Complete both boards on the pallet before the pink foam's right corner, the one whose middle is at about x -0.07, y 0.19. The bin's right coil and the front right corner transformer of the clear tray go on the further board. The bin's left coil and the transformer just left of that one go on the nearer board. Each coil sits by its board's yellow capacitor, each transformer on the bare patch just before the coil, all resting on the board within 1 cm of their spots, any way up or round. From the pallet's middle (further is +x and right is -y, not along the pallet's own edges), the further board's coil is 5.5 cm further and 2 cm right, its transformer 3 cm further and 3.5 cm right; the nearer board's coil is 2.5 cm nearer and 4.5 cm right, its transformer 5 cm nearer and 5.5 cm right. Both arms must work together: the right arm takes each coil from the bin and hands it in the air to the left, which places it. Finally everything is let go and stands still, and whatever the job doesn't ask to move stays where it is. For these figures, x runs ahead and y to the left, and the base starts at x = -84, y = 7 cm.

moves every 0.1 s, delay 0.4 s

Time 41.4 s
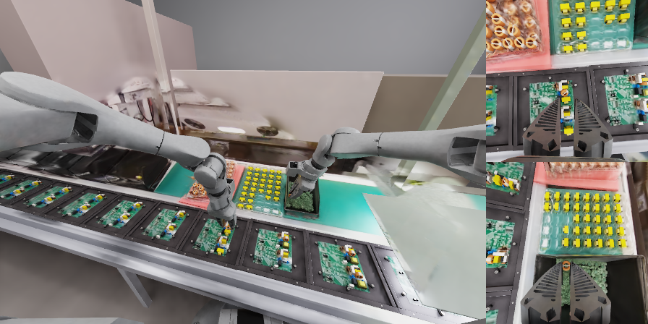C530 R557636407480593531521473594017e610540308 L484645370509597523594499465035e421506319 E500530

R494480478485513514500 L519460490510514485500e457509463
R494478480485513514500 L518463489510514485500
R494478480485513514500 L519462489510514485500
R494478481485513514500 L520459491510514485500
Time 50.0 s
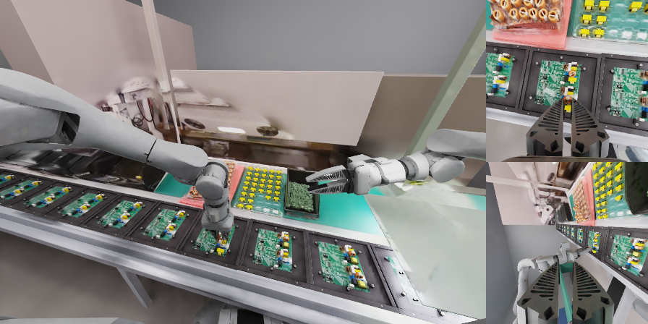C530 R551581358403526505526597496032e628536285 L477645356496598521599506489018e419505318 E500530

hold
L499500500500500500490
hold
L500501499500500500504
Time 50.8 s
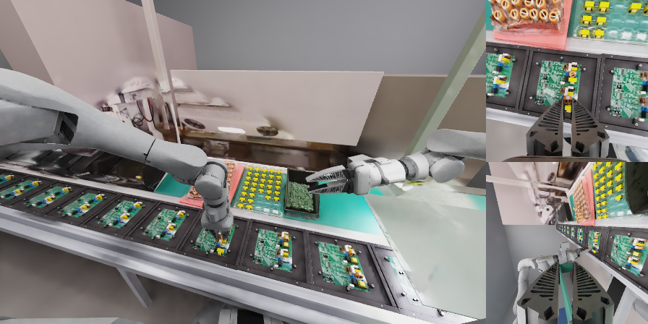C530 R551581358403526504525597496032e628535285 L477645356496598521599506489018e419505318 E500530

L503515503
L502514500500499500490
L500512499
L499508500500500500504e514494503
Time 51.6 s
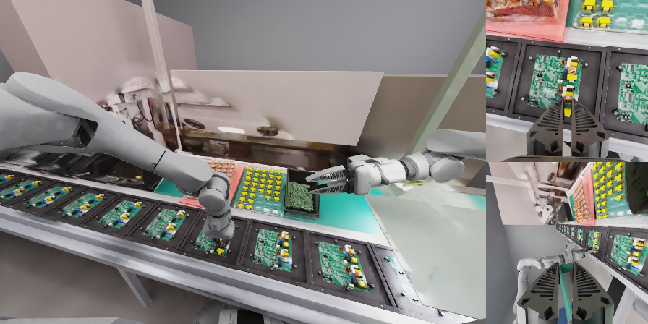C530 R551581358403526504525597496032e628535285 L477655355496598521599507489018e425508321 E500530

hold
hold
L500496499
L500492499
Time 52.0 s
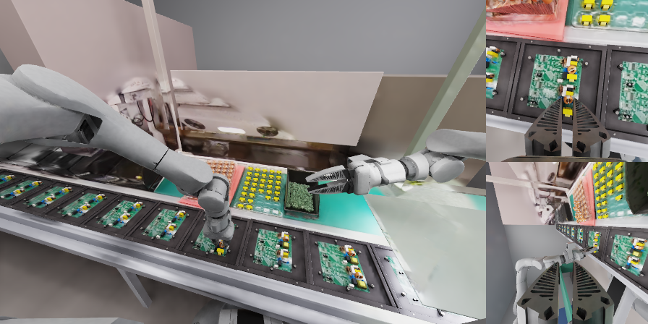C530 R551581358403526504525597496032e628535285 L477655355496598521599507488026e428505322 E500530

L499484497500501499506
L499478493500503499506e494478492
L497478487499505498500e490475489
L498479483499507496500
L498485487500505497500
L499490492500504498500
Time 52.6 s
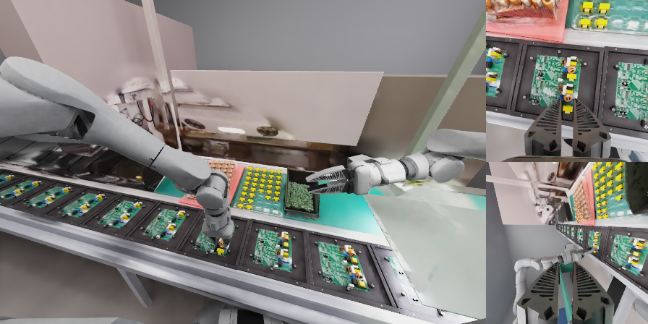C530 R551581358403526504525597496032e628535285 L477651354497598521599506488029e426502320 E500530

L499495497
L499498500e501495499
Le503496500
hold
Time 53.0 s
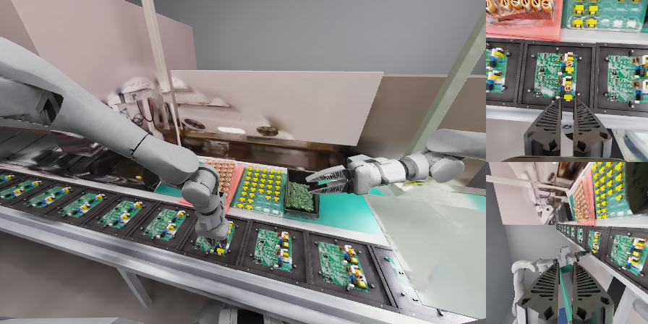C530 R551581358403526504525597496032e628535285 L476644348502598520598502481031e421495316 E500530

hold
hold
hold
L501505501
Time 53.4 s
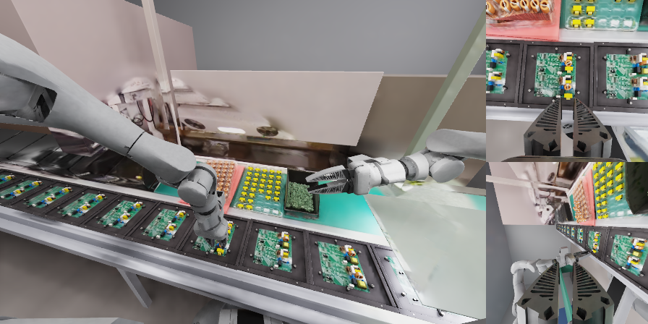C530 R551581358403526504525597496032e628535285 L475644347503598520598501479031e421494315 E500530

L501510502
L501518504501501500500
L501523506
L501521504
L500518503
L500512502
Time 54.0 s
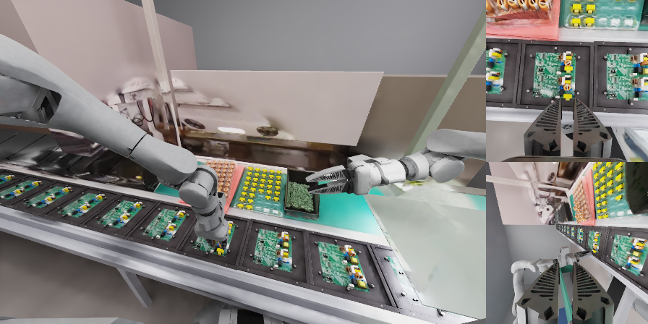C530 R551581358403526504525597496032e628535285 L476646348503598520598501479031e422495316 E500530

L500509501
L500505502500501500482
L499503502500501500482
L499502501500500500492
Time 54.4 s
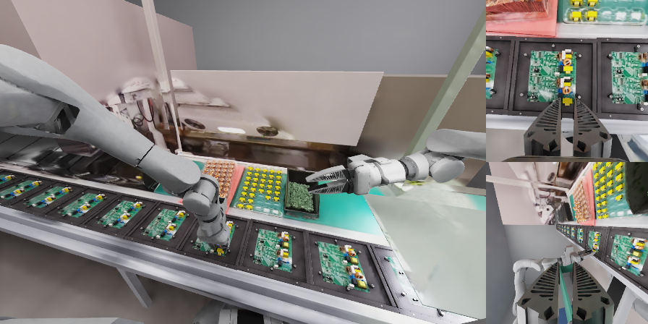C530 R551581358403526504525597496032e628535285 L477653349503598521598501478031e424500319 E500530

L499501501500500500492
L499501501500500500492
L499499501
L499497502
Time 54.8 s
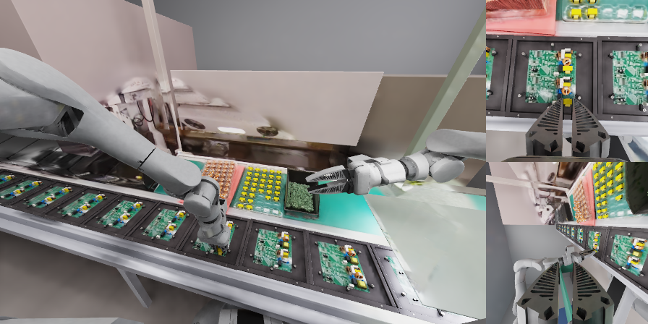C530 R551581358403526504525597496032e628535285 L477654349504598520598501478021e424501320 E500530

L500496504500502500490
L501496506500503500490
L500497506
L500498504
L501499503
L501499502
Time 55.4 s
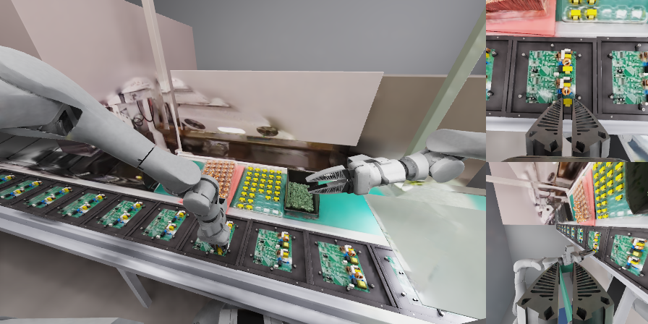C530 R551581358403526504525597496032e628535285 L477653350504598520597501476021e424501319 E500530

L501499502
L501499502
hold
hold
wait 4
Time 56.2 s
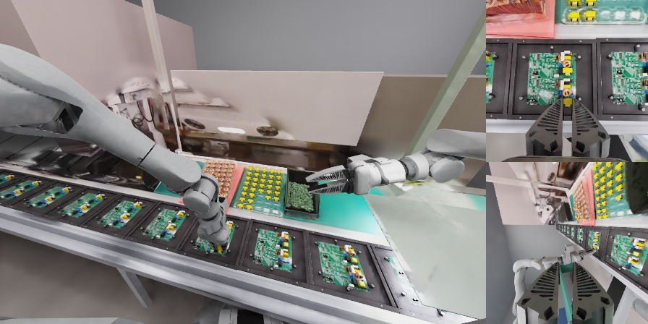C530 R551581358403526504525597496032e628535285 L477653351504598520597501476021e425500319 E500530

L499502500
L499503501
L499504500
L499506498
L499505498500500500514
L499504498500499500509
L499503497499499500506
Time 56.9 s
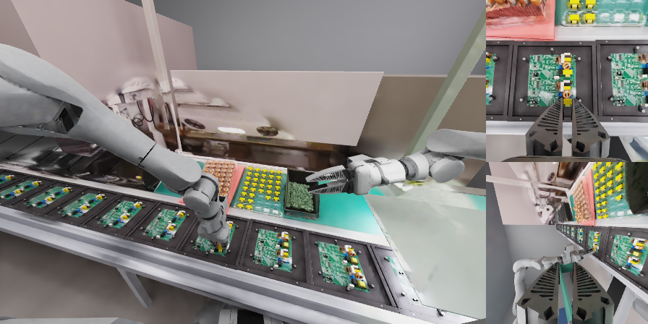C530 R551581358403526504525597496032e628535285 L477653352504598521597501475021e425500319 E500530

L498503496
L498503496
L499502496
L499499497
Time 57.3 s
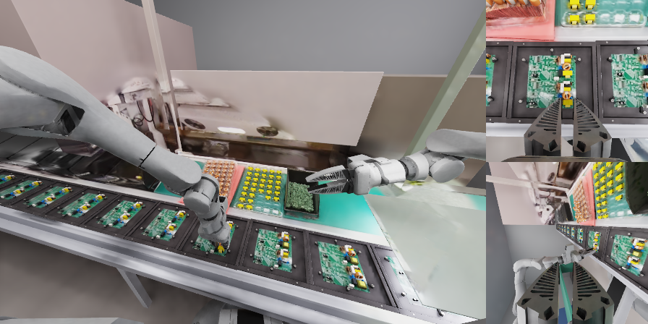C530 R551581358403526504525597496032e628535285 L477654352504598522597501475029e425501320 E500530

L499495497
L499483497500500500511
L498474496501499501511
L497467493502498500507
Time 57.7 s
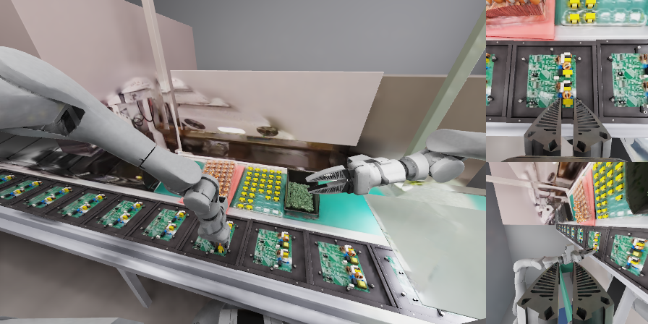C530 R551581358403526504525597496032e628535285 L477654352504598521597501475029e425501319 E500530

L498463491503497499500
L497470492503496499500
L497479494502497500500
L498489497e500489495
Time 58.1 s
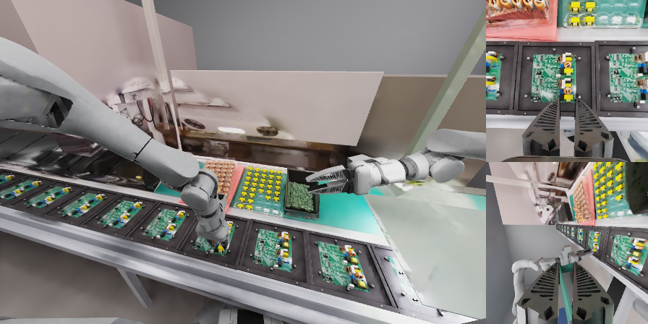C530 R551581358403526504525597496032e628535285 L476647349503598521597502476039e422496317 E500530

L499496500e503493498
L500498501
hold
hold
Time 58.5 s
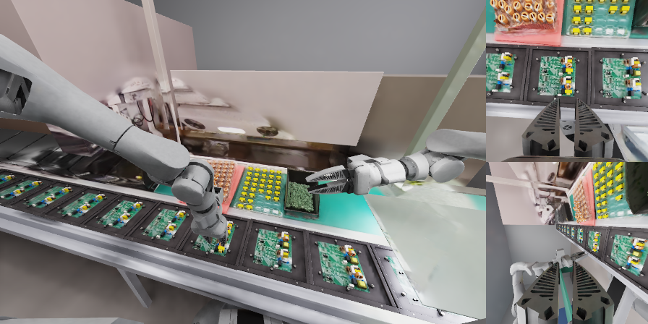C530 R551581358403526504525597496032e628535285 L475637346503597524598502480039e418490312 E500530

hold
hold
hold
hold
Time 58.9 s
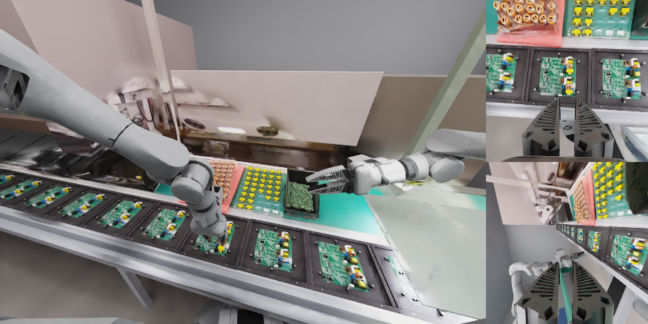C530 R551581358403526504525597496032e628535285 L475636346503597524598502480039e418489312 E500530

hold
hold
hold
hold
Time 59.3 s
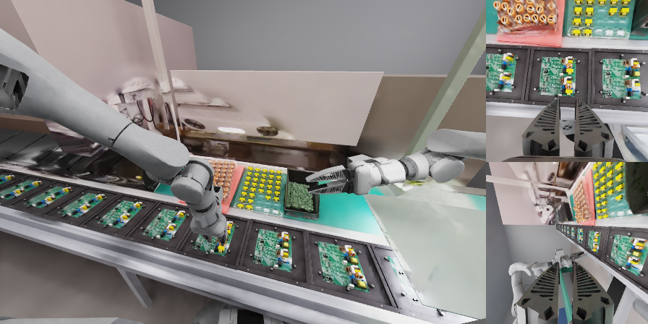C530 R551581358403526504525597496032e628535285 L475636346503597524598502480039e418488312 E500530

hold
hold
hold
hold
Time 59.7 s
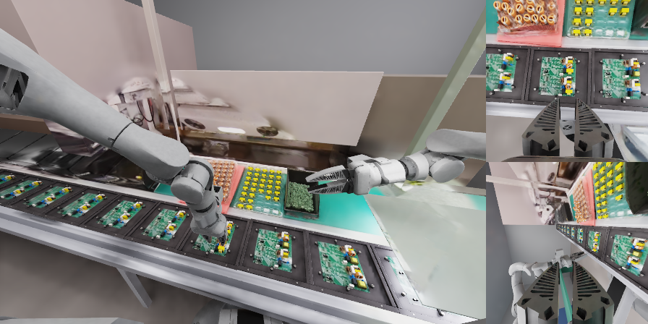C530 R551581358403526504525597496032e628535285 L475636346503597524598502480039e418488312 E500530

done
